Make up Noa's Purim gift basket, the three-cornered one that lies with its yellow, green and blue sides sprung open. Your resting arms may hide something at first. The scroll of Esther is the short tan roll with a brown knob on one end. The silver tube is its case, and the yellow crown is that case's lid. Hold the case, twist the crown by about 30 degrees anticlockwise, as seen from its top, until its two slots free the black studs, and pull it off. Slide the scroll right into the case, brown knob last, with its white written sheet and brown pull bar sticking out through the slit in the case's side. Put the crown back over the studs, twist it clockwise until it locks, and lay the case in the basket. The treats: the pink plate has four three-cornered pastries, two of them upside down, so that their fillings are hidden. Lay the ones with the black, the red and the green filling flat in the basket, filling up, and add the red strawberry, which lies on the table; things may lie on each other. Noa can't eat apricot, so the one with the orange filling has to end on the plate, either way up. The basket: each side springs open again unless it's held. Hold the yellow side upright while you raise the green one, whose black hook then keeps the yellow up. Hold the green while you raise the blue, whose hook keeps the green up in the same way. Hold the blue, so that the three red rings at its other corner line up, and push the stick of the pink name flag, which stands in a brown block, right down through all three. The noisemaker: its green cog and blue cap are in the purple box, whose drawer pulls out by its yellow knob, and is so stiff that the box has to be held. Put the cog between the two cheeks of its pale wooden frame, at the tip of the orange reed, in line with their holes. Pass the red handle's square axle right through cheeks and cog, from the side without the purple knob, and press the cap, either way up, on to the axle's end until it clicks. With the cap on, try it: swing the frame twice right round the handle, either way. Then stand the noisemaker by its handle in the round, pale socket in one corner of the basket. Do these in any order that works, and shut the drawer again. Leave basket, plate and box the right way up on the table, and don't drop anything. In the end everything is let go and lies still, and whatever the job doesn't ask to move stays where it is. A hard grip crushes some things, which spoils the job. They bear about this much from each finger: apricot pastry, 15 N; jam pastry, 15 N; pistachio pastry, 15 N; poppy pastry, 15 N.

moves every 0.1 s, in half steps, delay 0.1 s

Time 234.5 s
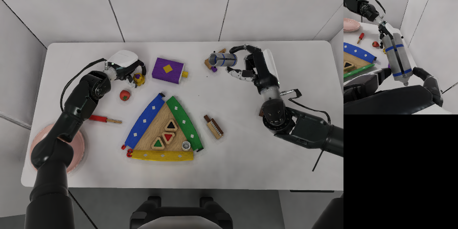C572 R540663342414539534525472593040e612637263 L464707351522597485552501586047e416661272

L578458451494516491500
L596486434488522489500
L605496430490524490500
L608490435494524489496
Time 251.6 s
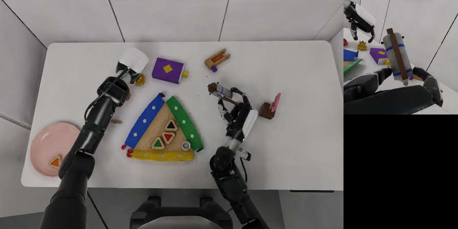C572 R541689324444510583577467555040e559697217 L462703353477596514553500585048e427675265

L503522496
L505516495
L505518495
L505520497
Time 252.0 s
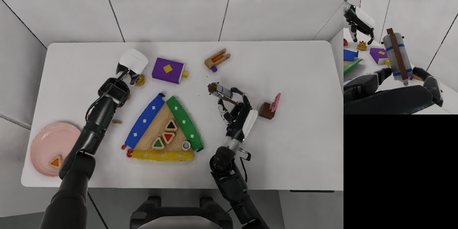C572 R541689324444510583577467555040e559697217 L462706353477596513552501585048e428675265

L505522497
L505522497
L505516497500500500460
L505510495500500500460
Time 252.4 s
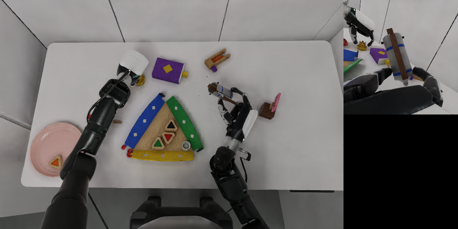C572 R541689324444510583577467555040e559697217 L462708354477596513552501585039e428676265

L505508495498500500474e494498499
L505508495498500500476e494498501
L505506495498502500476
L501506494498502500476
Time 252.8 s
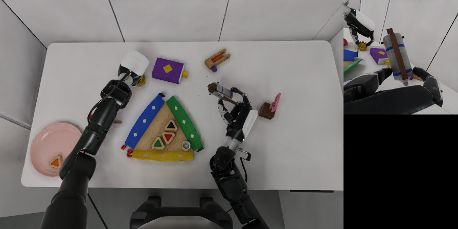C572 R541689324444510583577467555040e559697217 L463708354477596514552500586029e428675265

L501506496
L501506496
L501506496
L501506496
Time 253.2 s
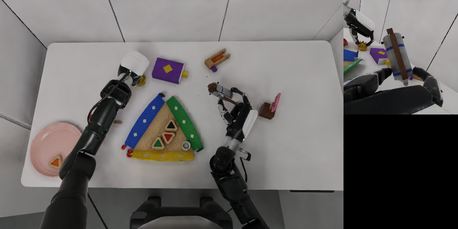C572 R541689324444510583577467555040e559697217 L463708354478596514552500586029e428675265

L501504496
L500504498
L502504498
L500504498
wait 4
R487496501499486496490 L501464504504500499490
R475492503496470489490 L502424509506502499490
R475490503495464485490 L497416487511502494490
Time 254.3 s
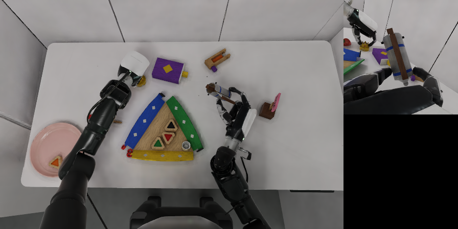C572 R538689325439512579572467561040e561696218 L463708352478597512553501585029e427676264

R481488504495466485490 L488416469519502488490
R479488504497466485490 L484424448526504481490
R477488503497466485490e553484519 L480438432531504478490
R477488503497464485490e550482523 L479440426534506476490
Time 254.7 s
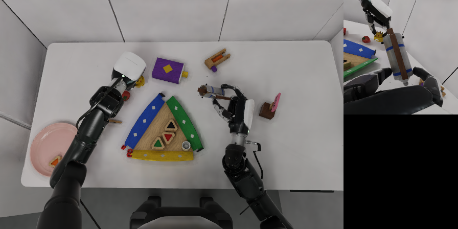C572 R533688325424521561552463577040e573694221 L463695344487596524556488582029e420678257

R479486504499466487490 L479440424533506478490
R485486505499468485490 L477440426533504478490
R482490506497466485490 L477440424533504478490
R474490505497466485490 L480442422533506478490
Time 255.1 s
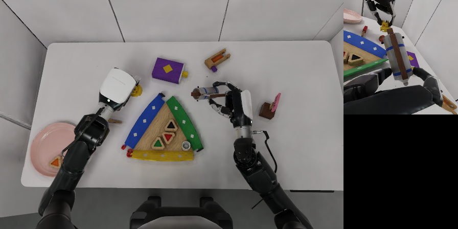C572 R528687326414530541528463588040e583690227 L462686329503590543558463573029e411685239

R472490506497468485490 L482444423533508478490
R460492504496470489490 L485446427531506478490
R450494504496474491490 L490448432529506478490
R433494500496478497490 L500450441527506477490
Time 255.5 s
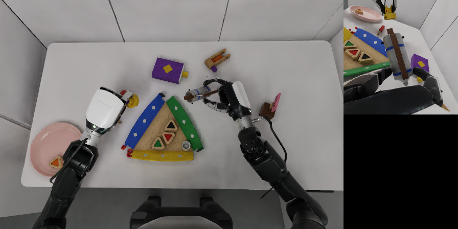C572 R522686326410539520505464593040e589685235 L460676315521577560553440559029e407688221

R419494495496480499490 L505452448527506477490
R411496494496482501490 L509456457525504479490
R411496494496486501490 L512458464523504480490
R420496493495488503490 L516474481515504485490e514508482
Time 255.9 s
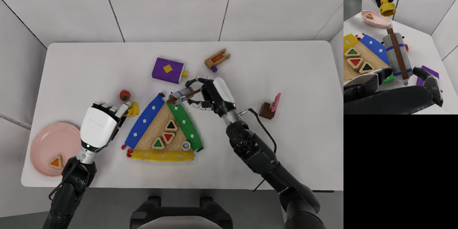C572 R507686325409541508493467594040e584684242 L463669305535563569546424546029e408690210

R426496493497490504490 L518490494511502488490
R438496495497492504490 L521494506510500492490
R444498494497492504490 L524492513511500494490
R454500496498494502490 L521488515511500496490
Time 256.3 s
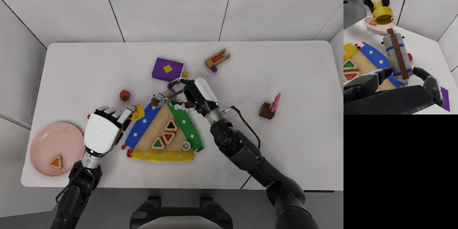C572 R494685324408539501488469594040e576685247 L466670303541557572541419541029e411692207

R462500496 L518486514511500496490
R478500497 L508482512509500498490e502500519
R490500500 L502480509506500499490e495498515
L498478508508498500490
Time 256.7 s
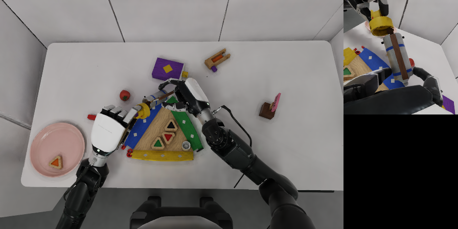C572 R488685323408539498485470594040e572685249 L470671304543554572540417539029e414693209

L494480507506498499490
L495480505506498499490
L495480505506498499490
L495484505
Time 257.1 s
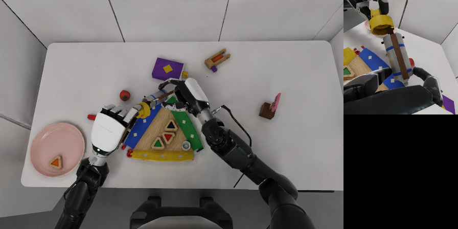C572 R488686323408539498485470594040e572685249 L470670305543554573540417538029e414693209

L497488504
L498494502
hold
hold
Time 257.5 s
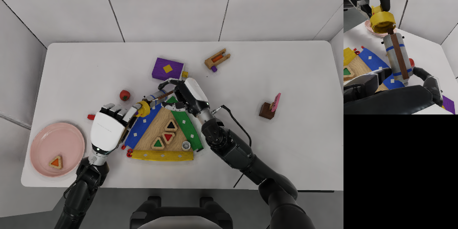C572 R488685323408539498485470594040e572685249 L470669305543553573540416537029e414693210

hold
L495500505498498498490
L492502509495496493490
L491506512494496491490
L491508512494496491490
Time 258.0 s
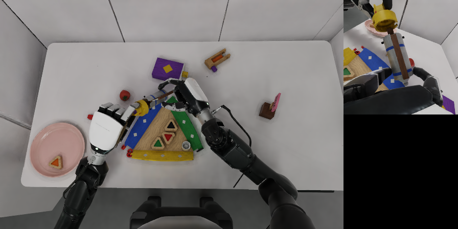C572 R488686323408539498485470594040e572685249 L469668306543552574537415538029e414693210

L491508512493496492490
L494506509495498495490
L499504504
L502504502
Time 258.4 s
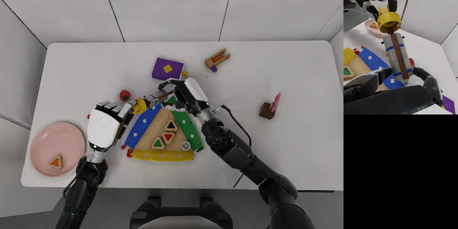C572 R488686323408539498485470594040e572685249 L467669307544552573533415541029e415693210

hold
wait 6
L506502499
L512504501
L515506499502502500490
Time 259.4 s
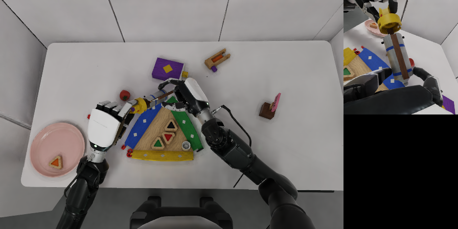C572 R488686323408539498485470594040e572685249 L468669308544552573532415542029e415693210

L515506499
L511504498
L506500499
L504500499
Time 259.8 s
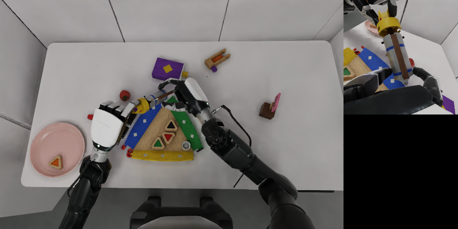C572 R488686323408539498485470594040e572685249 L469670308544552573532415542029e417694211

hold
hold
L502498498
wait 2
L504504503502502502490
L507508508
L511512508
L512510509
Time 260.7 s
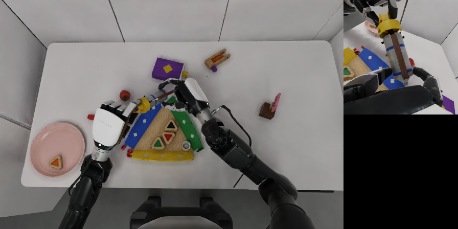C572 R488685323408539498485470594040e572685249 L470671309544552573533415541029e417694212

L511506506
L511504506
L511506506
L509506506
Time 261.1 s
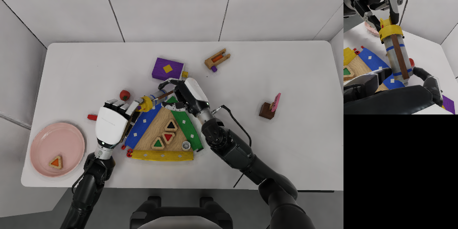C572 R488686323408539498485470594040e572685249 L472673310544552573534415541029e418695213

L507504504
L504500501
hold
hold
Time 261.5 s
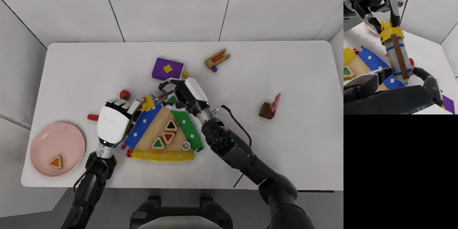C572 R488686323408539499486470594040e572685249 L472673311544552573533415541029e419695214

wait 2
L504504501505504505490
L505506503508508510490
L505506503515514515490
L504504501520520521490
L502504498520522523490e436464542
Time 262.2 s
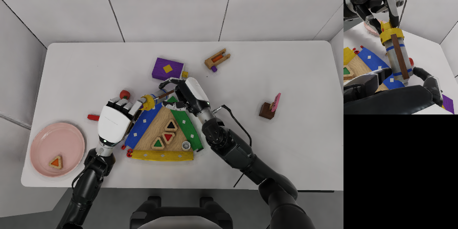C572 R488686324408539499486470594040e572685249 L473673312545549575541414531029e416693217

L500502498521522525490e433458545
L502502498521522525490
L502502500522520523490
L502502500522520523490
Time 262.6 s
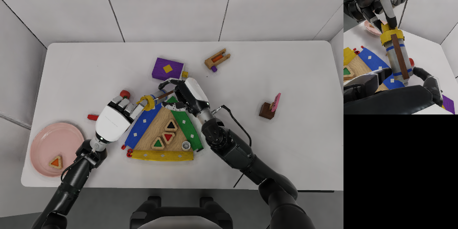C572 R488686323408539499486470594040e572685249 L473673312548544576557419512029e405687224

L500502500522522523490e448448552
L500502500522522523490e448442554
L502502498521522525490
L502502500513512517490
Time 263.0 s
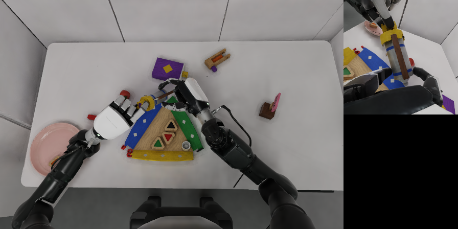C572 R488686323408539499486470594040e572685249 L473673312553539575568427491029e398679233

L502504498505506507490
L501504496
L501504496
L501506496
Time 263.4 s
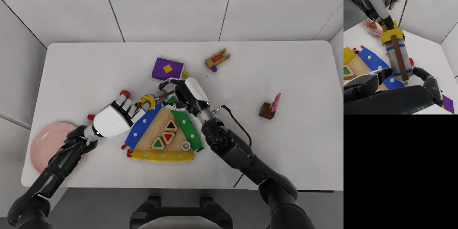C572 R488685323408539499486469594040e572685249 L473673312554539575570430486029e397677236

L501504496
L501504496
L501504496
L500504498
L500504498
L500504498
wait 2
L502500498500500502529
L500502500500500502529
L500500500500500500517
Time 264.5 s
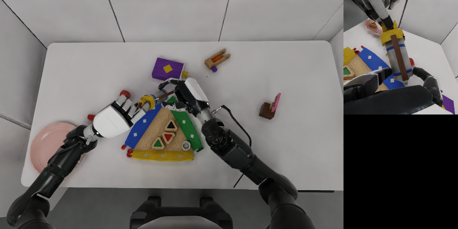C572 R488686323408539499486470594040e572685249 L473674311554539574571432484037e397677236

L494492509501496496505
L494490507
L494492507
L495496505
